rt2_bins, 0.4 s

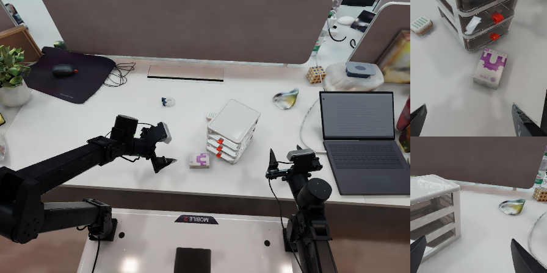R 244 -265 157, 98 20 -5, 20 -98 3, 88. L 252 120 103, 33 -72 -61, -91 -42 1, 83. Camera -164 -14 828, 55 1 -83, 5 -100 2

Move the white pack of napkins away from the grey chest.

0 128 128 128 128 128 128 0 128 106 119 147 138 94 17
